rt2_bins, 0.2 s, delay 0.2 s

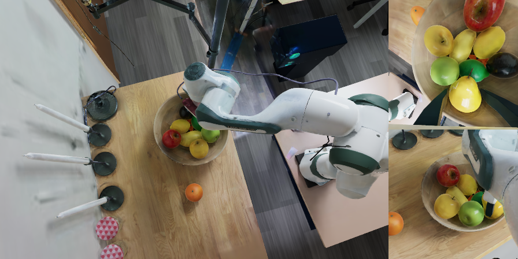R 435 -373 97, -14 24 -96, 39 -88 -28, 83. Camera 580 -165 1107, -6 -17 -98, -95 32 0

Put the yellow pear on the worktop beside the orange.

0 128 128 128 127 128 128 45
